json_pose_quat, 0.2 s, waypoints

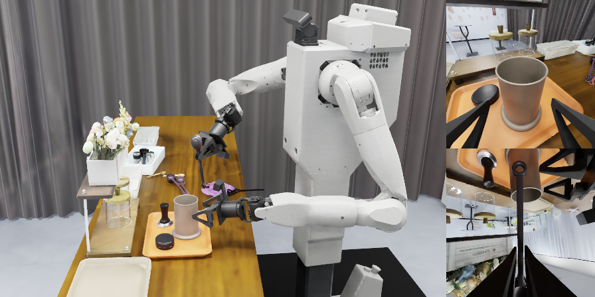R 506 83 261, 66 52 -54, -58 81 7, 12. L 522 190 104, 82 -54 -21, -55 -84 0, 90. Base. Camera 780 1734 902, -20 -92 -34, -98 21 0
{"right": {"position": [0.506, 0.083, 0.261], "rotation": [0.445, -0.250, 0.842, 0.175], "gripper": 0.012}, "left": {"position": [0.522, 0.190, 0.104], "rotation": [0.180, 0.745, -0.223, 0.603], "gripper": 0.090}, "base": [0.000, 0.000, 0.000]}

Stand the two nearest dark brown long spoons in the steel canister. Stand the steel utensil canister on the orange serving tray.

{"right": {"position": [0.507, 0.097, 0.269], "rotation": [0.458, -0.286, 0.825, 0.167], "gripper": 0.000}, "left": {"position": [0.505, 0.199, 0.103], "rotation": [0.179, 0.748, -0.223, 0.599]}}
